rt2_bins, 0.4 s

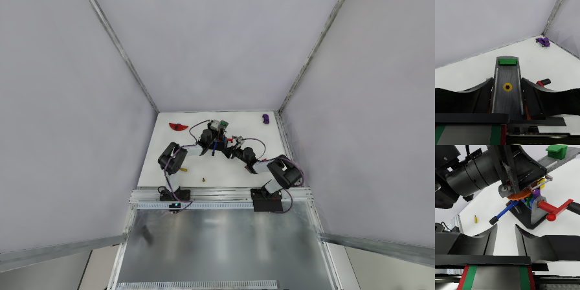R 287 -40 122, 65 75 -13, 64 -63 -44, 42. L 449 -3 151, 86 -50 -12, -50 -87 3, 68. Camera -146 2 970, 49 1 -87, -1 -100 -2

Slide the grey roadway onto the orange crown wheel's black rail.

0 128 128 128 128 128 128 134 118 133 128 128 128 126 175
